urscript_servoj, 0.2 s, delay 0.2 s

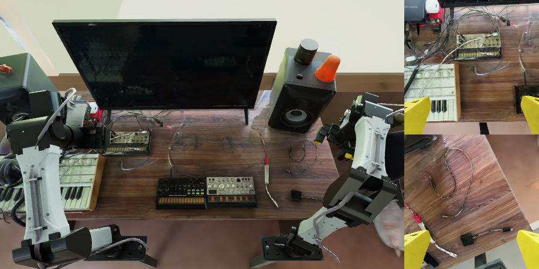R joints -27 98 95 -79 0 5, 304 -461 184, 13 -6 -99, -52 -85 -2, 93. L joints 13 76 98 -84 7 12, 272 355 308, 49 0 -87, -1 -100 0, 94. Camera -109 4 936, 53 0 -85, 0 -100 0
servoj([-0.4633, 1.7102, 1.6526, -1.3735, 0.0033, 0.0876]) # right
rq_move(2) # right
servoj([0.2327, 1.3263, 1.7093, -1.4611, 0.1266, 0.2160]) # left
rq_move(0) # left

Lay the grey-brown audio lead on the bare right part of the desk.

servoj([-0.4667, 1.7133, 1.8971, -1.5312, 0.0010, 0.0583]) # right
rq_move(0) # right
